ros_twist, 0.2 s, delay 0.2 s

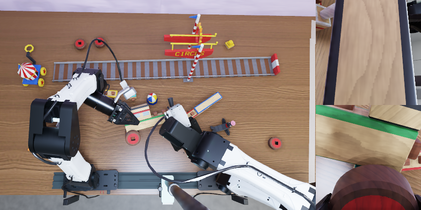R 181 -68 166, 48 13 -87, 47 -87 13, 51. L 204 80 155, -39 -86 -34, -48 -13 87, 31. Camera 40 21 912, 28 -2 -96, 0 -100 2

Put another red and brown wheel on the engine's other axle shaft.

right_twist: {linear: {x: -0.003, y: -0.006, z: -0.011}, angular: {x: -0.02, y: 0.00, z: 0.01}}
right_gripper: {position: 0.009}
left_twist: {linear: {x: -0.001, y: -0.006, z: 0.013}, angular: {x: -0.04, y: 0.01, z: 0.00}}
left_gripper: {position: 0.000}
